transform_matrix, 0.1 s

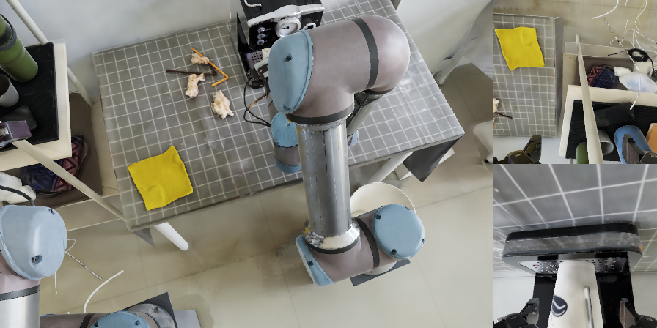R 563 -262 836, 88 -28 -39, 30 95 0, 88. L 377 357 1158, 48 0 -88, 3 100 1, 88. Camera -25 50 1743, 33 -13 -93, -36 -93 0
right matrix: -0.374 0.297 0.879 0.563 0.112 0.955 -0.275 -0.262 -0.921 -0.005 -0.390 0.836; gripper: 0.088
left matrix: -0.879 0.032 0.477 0.377 0.034 0.999 -0.005 0.357 -0.476 0.012 -0.879 1.158; gripper: 0.088

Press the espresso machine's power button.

right matrix: -0.309 0.218 0.926 0.505 0.073 0.976 -0.205 -0.227 -0.948 0.004 -0.318 0.888; gripper: 0.087
left matrix: -0.878 0.032 0.477 0.377 0.034 0.999 -0.005 0.357 -0.477 0.012 -0.879 1.158
